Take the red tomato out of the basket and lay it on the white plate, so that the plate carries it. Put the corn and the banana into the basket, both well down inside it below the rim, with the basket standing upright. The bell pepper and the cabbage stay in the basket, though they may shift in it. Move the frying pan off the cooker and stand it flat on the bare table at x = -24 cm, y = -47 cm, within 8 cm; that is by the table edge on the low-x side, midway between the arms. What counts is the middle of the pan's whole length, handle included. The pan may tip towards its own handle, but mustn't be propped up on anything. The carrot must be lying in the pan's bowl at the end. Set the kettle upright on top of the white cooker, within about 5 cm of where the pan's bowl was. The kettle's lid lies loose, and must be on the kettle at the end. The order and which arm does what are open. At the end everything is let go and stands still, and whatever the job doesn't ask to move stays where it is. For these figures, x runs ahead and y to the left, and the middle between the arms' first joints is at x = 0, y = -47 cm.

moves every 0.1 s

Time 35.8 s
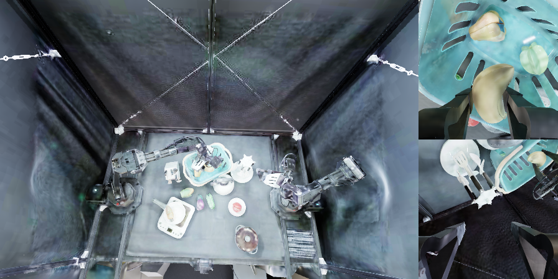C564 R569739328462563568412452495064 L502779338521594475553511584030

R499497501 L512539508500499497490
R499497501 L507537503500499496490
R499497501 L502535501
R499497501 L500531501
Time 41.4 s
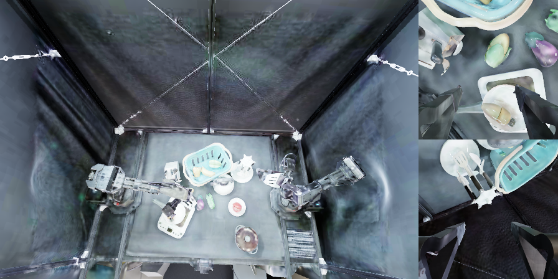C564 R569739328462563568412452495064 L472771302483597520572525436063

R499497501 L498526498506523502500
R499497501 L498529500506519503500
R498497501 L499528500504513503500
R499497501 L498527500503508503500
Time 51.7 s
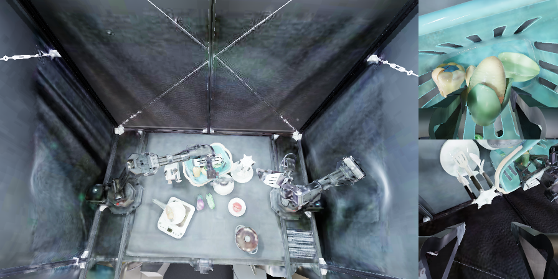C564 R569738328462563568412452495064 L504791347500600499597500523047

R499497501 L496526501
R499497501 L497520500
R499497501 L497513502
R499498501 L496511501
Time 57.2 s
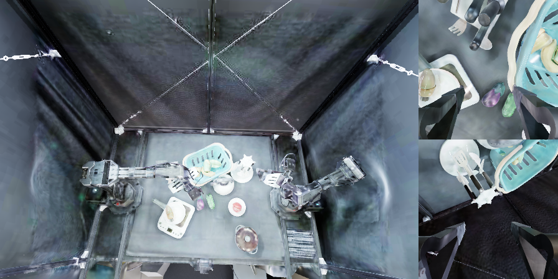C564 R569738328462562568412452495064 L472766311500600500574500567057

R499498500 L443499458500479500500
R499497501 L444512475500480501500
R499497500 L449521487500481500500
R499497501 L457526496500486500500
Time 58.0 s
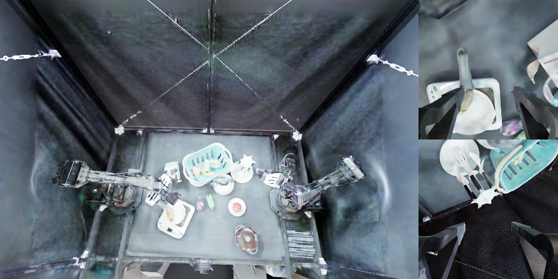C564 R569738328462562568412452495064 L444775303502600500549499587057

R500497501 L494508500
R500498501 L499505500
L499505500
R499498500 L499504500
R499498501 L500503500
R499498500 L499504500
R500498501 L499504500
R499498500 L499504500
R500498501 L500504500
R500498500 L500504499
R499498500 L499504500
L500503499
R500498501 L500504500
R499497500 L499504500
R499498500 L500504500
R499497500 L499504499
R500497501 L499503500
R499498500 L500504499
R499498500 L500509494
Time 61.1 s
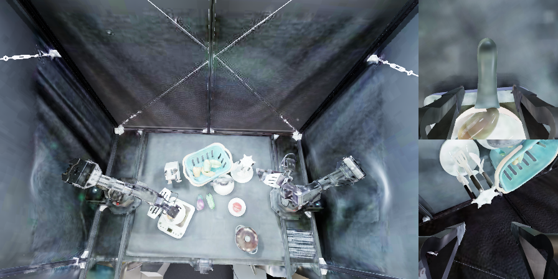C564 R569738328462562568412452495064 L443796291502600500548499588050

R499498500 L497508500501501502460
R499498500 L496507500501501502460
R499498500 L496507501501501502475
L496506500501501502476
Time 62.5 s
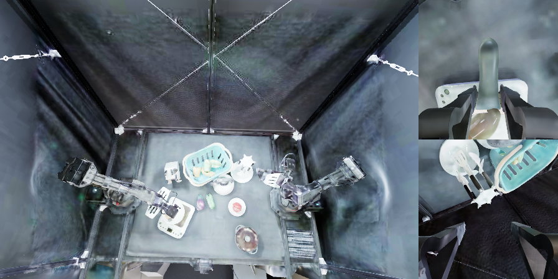C564 R569738328462562568412452495064 L443786290501600500548499588025

L505497496
L503500498
L503501498
L503501498
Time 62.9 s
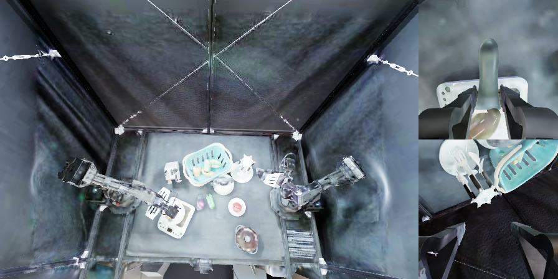C564 R569738328462562569412452494064 L443786290501600500548499588025

L503501499
L502502498
L502502498
L503501498
L502501498
L502501499
L503501499
L503501499
L502502499
L503501499
L507501495501499501490
L511499491
L518500484500498501490
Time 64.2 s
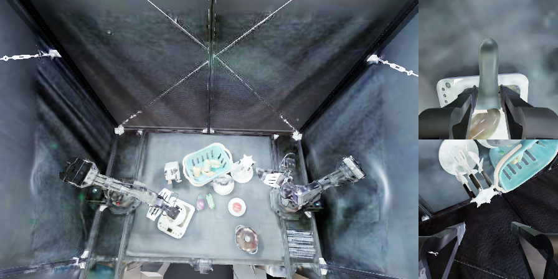C564 R569738328462562569412452494064 L445785288501600500546499589025

L524500479500496501490
L530503472501493501490
L536503467500490500490
L541508461500488501490
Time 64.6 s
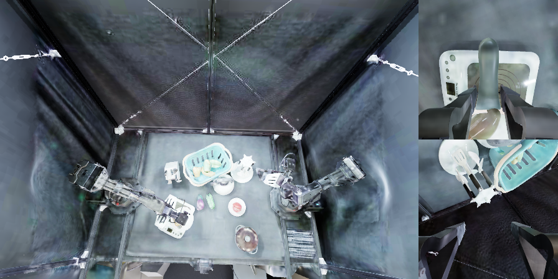C564 R569738328462562569412452494064 L456785279501600500536499593025

L548508457500487500490
L549511453501486500490
L550510452500486500490
L548509455500487500490
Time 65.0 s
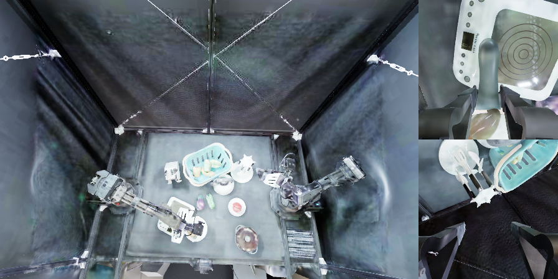C564 R569738328462562569412452494064 L472789263500600501517499599025

L546509458500488500490
L540510462501489500490
L537510465500490499490
L533512469500492499490
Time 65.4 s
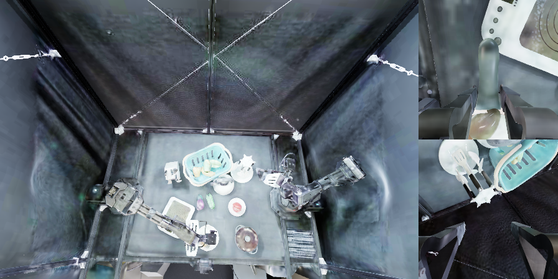C564 R569738328462562569412452494064 L486793251499600501502499600025

L529514473500495499490
L520518482
L510523490
L506520494
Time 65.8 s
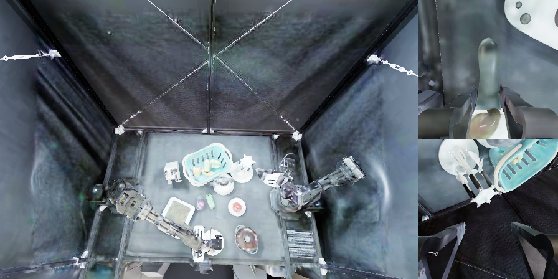C564 R569738328462562569412452494064 L492800246499600501498499600025

L503519496
L502514497
L500512498
L499508499
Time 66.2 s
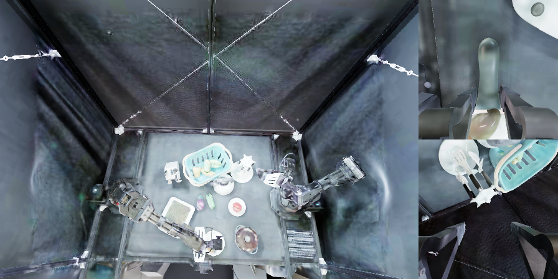C564 R569738328462562569412452494064 L493804245500600501498499600025

L498505499
L498504499
L499502499
L498503500
L498503499
L498504499
L498504499
L498503499
L498503500
L497504499
L498503500
L498504499
L499502500
L498504499
L498503499
L498503499501500500524
L498503499501501500524
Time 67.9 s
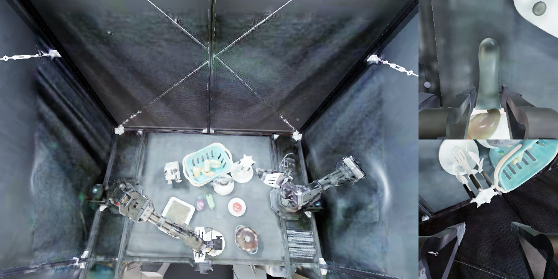C564 R569738328462562569412452494064 L493804245501600501497499600037

L498503500501501500519
L499503500
L498503499
L499502500
L498502499
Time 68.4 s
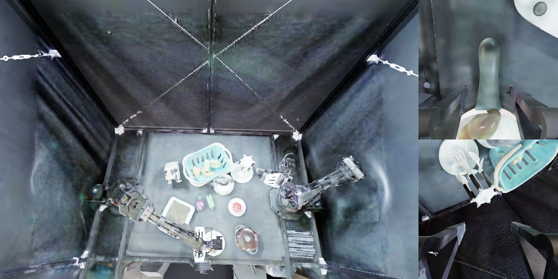C564 R569738328462562569412452494064 L493804245501600501497499600047

R494495500501498499469 L498496499
R487491499501495498469 L499490499
R479493499502490495481 L500478500
R475498498502485492500 L501466498
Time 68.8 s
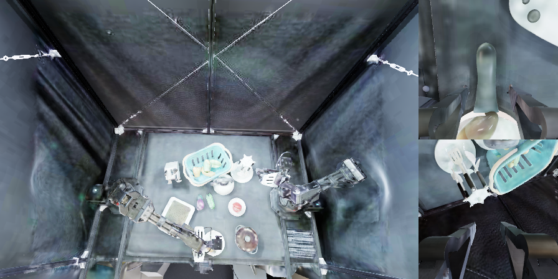C564 R564736328459562567411457485033 L491803245498600502498498600047

R472501498503479490500 L497454493499502498500
R472503498504476489500 L492445488499503496500
R470505496503474488500 L475447478499509497500
R470505497503473488500 L461451469499514497500
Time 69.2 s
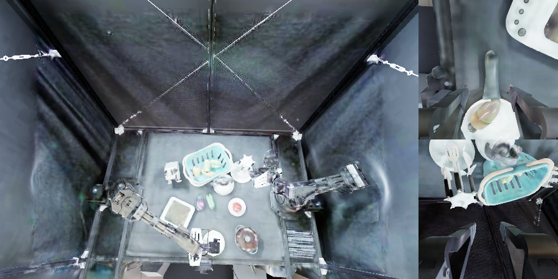C564 R554738327451566557414475455033 L486789242498600502502498600047

R470506497503473488500 L450457464499517497500
R470505496503473489500 L443462464499519498500
R471507496503473489500 L447467469499518498500
R472508496502474489500 L451471472500516499500
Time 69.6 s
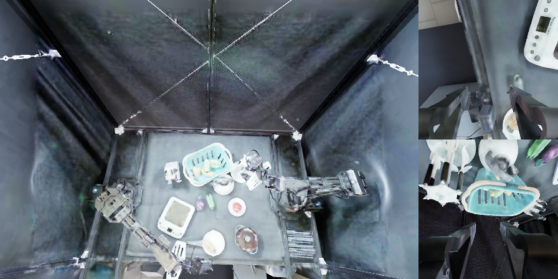C564 R543742326447573543432495427033 L468777229500600501523499597047

R475511496502475489500 L459477478500513499500
R476513496502474489500 L465480482500510499500
R479515495502474490500 L474484487500507499500
R481516496501474490500 L480487490500504499500
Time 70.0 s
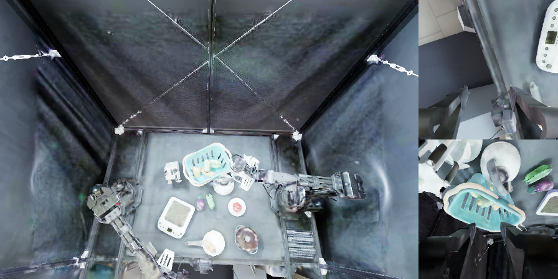C564 R536749325450581530462510408033 L457772222500600502534498594047

R484518496501475490500 L489491495
R486519496501475490500 L495492498
R489518496501477491500 L500493500
R491514496501479493500 L500495500
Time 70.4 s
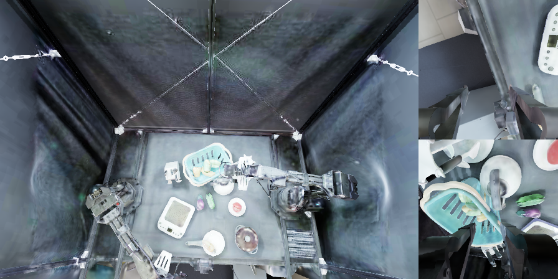C564 R532759324457588518496518402033 L455771222500600502535498594047

R494515496501483494500 L499494499
R496514497501486495500 L501495500
R497514498500491498500 L500493499
R497513497499495500500 L501494500
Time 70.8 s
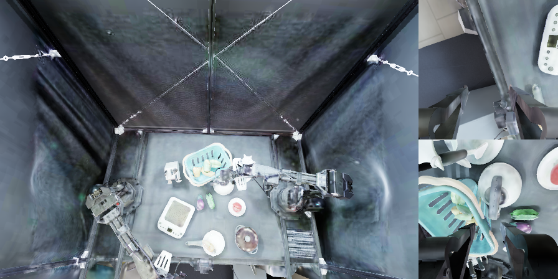C564 R531766324462591513515521403033 L455771222500600502535498594047

R499508497 L500494500
R500504497 L500494500
R501500497 L501494500
R502498496498501502500 L500494500
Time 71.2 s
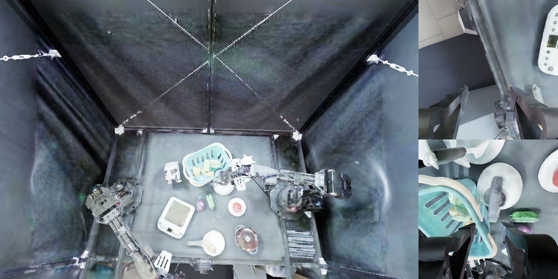C564 R530768324462592513517520404033 L455771222500600502535498594047

R503499498 L501494500
R502498497498501502500 L500494500
R502498496 L501493499
R502497497 L500494500
R502498497498501502500 L500494500
R501497497498502502500 L500494500
R502497497498502502500 L500494499
R501497497498501502500 L500495500
R502498497 L500494499
R502497497498501502500 L501494500
R502497497498502502500 L500494499
R502498497 L501494500
R502497497 L501493500
R502497497 L500494499
R502497497 L501495500
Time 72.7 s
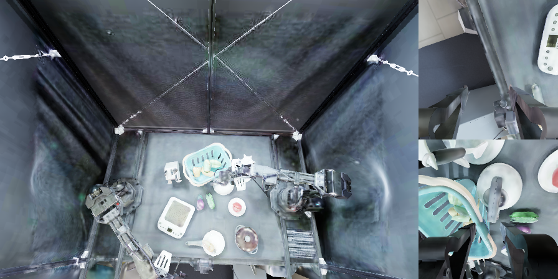C564 R530768324462592513517520404033 L455771222500600502535498594047

R501497497 L500495499
R502497497 L500495499
R502498497 L500497499
R502497497 L499498499
R502498497
R502497497 L500497500
R502497498
R502497497
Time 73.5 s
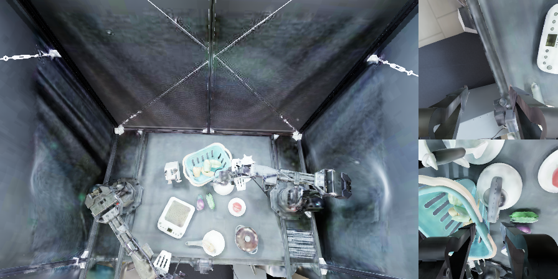C564 R530768324462592513517520404033 L455770222501600502535498594047

R501497497
R501497497
R502497497
R502498497
R502497497
R502498497
R501498496
R502498497
R501496497498501502500
R502497497
R501497497498501502500
R500496497499501503500
R501496496499501502500
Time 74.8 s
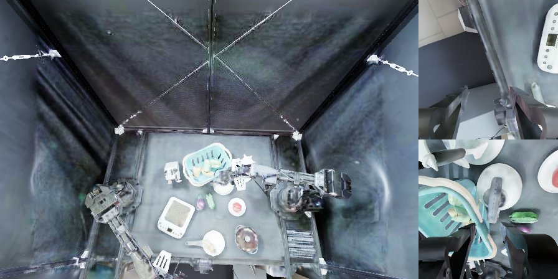C564 R530768324462592513517520403033 L455770222501600501535498594047

R501497497
R501496497498501503500
R501497496498501502500
R501498496498501502500
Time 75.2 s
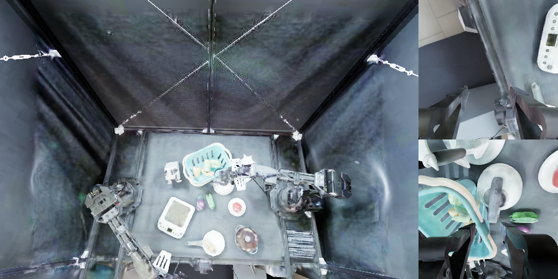C564 R530768324462592513517520404033 L455770222501600501535498594047

R501497496
R502498497
R501504497498501502500
R500511496498501502500
R499521496
R498526496
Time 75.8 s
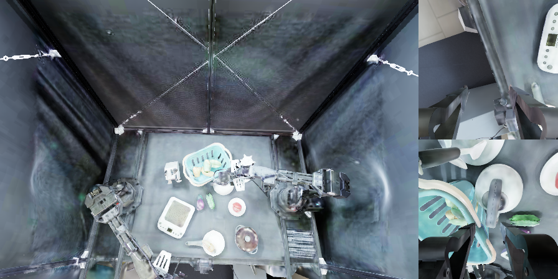C564 R530773324462592512517520404033 L455770222501600501535498594047

R498525497
R499523497498502502500
R498517498499502502500
R499513498499502502500
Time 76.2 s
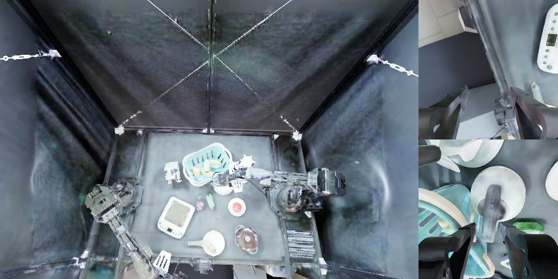C564 R529781324462592512517520404033 L455770222501600501535498594047

R500508497498502502500
R500506496498501502500
R501502496498501502468
R501499496498502502468
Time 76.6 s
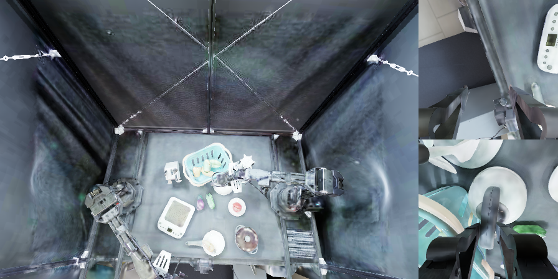C564 R528784324462592512517520403018 L455770222501600501535498594047

R502498496498502502482
R502499497498501502485
R501498496498501502485
R502498496498501502485
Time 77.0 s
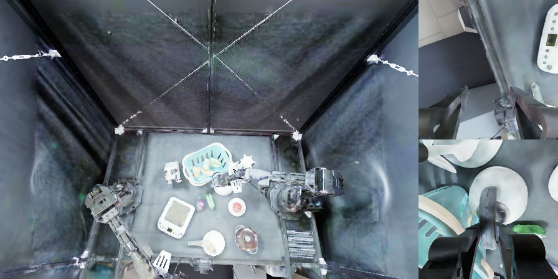C564 R528784324462592512517520403016 L455770222501600501535498594047

R503493492
R504488490
R507481484
R506473480
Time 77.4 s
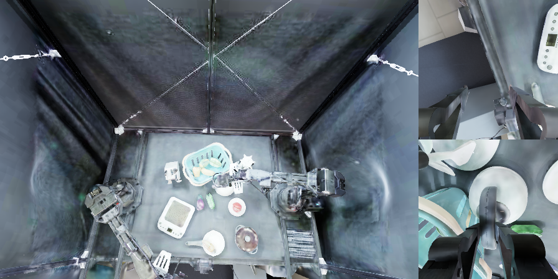C564 R530782322463592512516519403016 L455770222501600501535498594047

R506465474499501503490
R505459471499501504490
R495459470500500504490
R487462472499499504490
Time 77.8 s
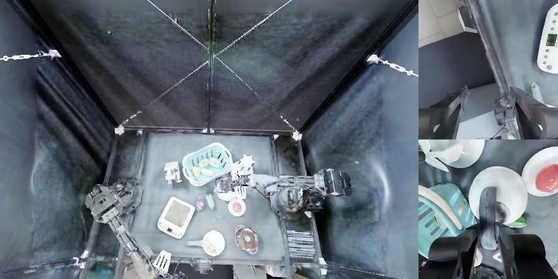C564 R531773314464592512516519403016 L455770222501600501535498594047

R484472475499498504490
R484480479499498504490
R490487485498499503490
R494489491498500504490
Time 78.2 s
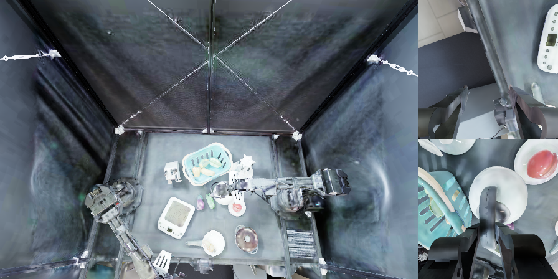C564 R527769309463592512519520404016 L455770222501600501535498594047

R497491495498501504490
R497491495498501504490
R497491494498501504490
R498491495498500503490
R497491494498500504490
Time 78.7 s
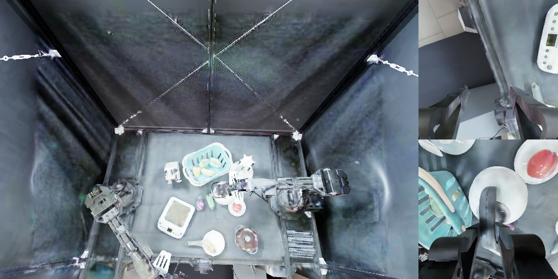C564 R527769309463592512518520404016 L455770222501600501535498594047

R498491494498500504490
R497491494498500504490
R498491494499500503490
R498491494499500503490
R498491494498500503490
R497491495498500504490
R497491495498501504490
R498492495498500503490
R498491495498500503490
R497491496498501504490
R498492494498500503490
R498491496498500504490
R497491495498500504490
R497491495498501504490
R498491495498501503490
R498491495498500503490
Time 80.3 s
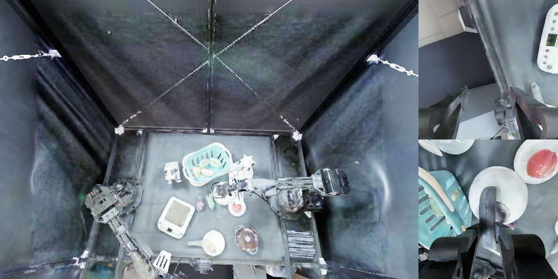C564 R527769308463592512518520404016 L455770222501600501535498594047

R498492495498500503490
R497492495498500504490
R497490495498500504490
R498492496498501503490
R498491495498501504490
R498491496499500503490
R498491494498500504490
R498491495498500503490
R498491495498500503490
R498491496498501503490
R498492495498501503490
R497491495498500504490
R497491495498500504490
R498491495498500504490
R498491496498501504490
R498491495498501503490
R495491491498500503490
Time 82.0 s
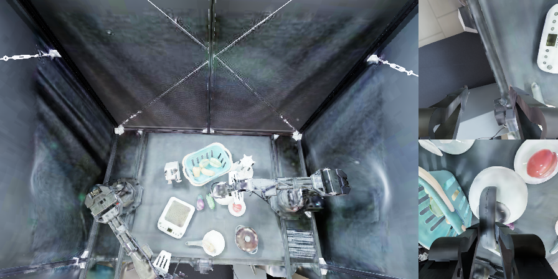C564 R527769308463592512518520404016 L455770222501600501535498594047

R492490487498499503490
R487489479498497503490
R482487474498497504490
R476486468498495504490
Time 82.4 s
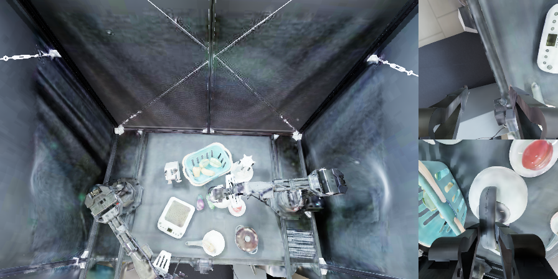C564 R523768303463592511522520404016 L455770222501600501535498594047

R473487462498494503490
R466486459498493503490
R460485457498493503490
R451484460498492503490
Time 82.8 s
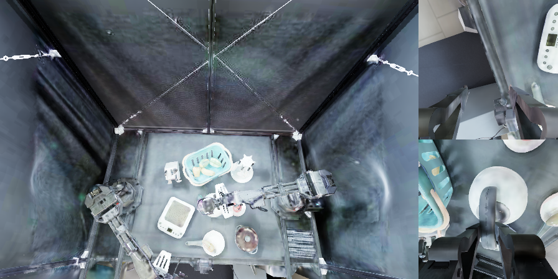C564 R510767291462592508530520407016 L455770222501600501535498594047

R445482464497491504490
R442480475497492504490
R442480481497492504490
R445479487497493504490
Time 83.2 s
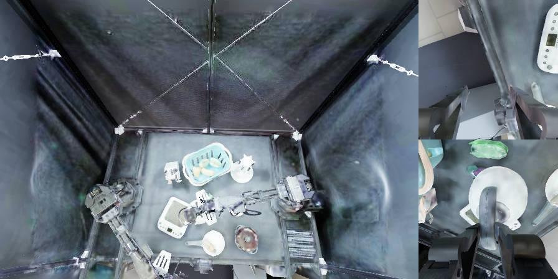C564 R490766282462593504541520411016 L455770222501600501535498594047

R448479492497493504490
R453482497497495504490
R457486499497496504490
R464491497496498504490
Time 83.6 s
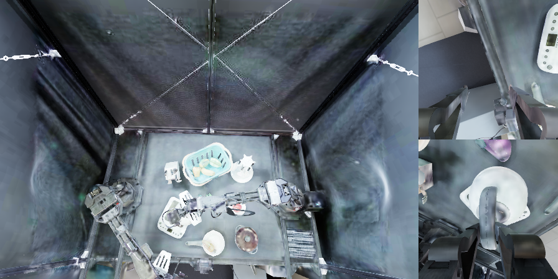C564 R474768282463593501547519414016 L455770222501600501535498594047

R470493497497498505490
R482496496497499505490
R490498496497500505490
R495495498497501505490
